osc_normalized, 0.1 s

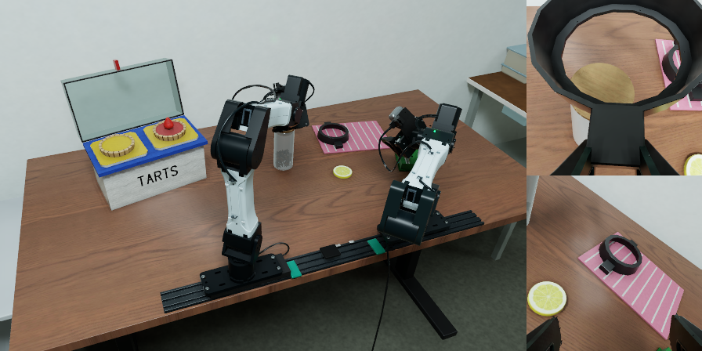R 204 -272 219, 93 20 -31, 33 -81 49, 61. L 359 -15 226, 77 -31 -56, -26 -95 17, 26. Camera -728 453 922, 75 -27 -61, -33 -94 0

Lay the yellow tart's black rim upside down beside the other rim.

[0.075, 0.074, 0.058, -0.097, -0.109, 0.141, -0.35, -0.031, 0.035, 0.059, -0.191, 0.086, -0.009, 0.75]
